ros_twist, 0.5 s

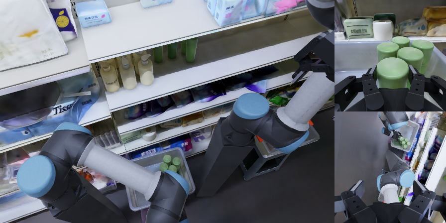R -196 -268 602, 10 -2 -99, 96 27 9, 85. L 27 -72 -509, 95 -8 -31, -8 -100 0, 51. Camera -327 66 939, 49 -17 -85, -34 -94 0

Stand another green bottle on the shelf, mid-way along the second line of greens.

right_twist: {linear: {x: 0.000, y: 0.000, z: 0.000}, angular: {x: 0.00, y: 0.00, z: 0.00}}
right_gripper: {position: 0.085}
left_twist: {linear: {x: 0.000, y: -0.001, z: 0.049}, angular: {x: 0.00, y: 0.00, z: 0.00}}
left_gripper: {position: 0.012}
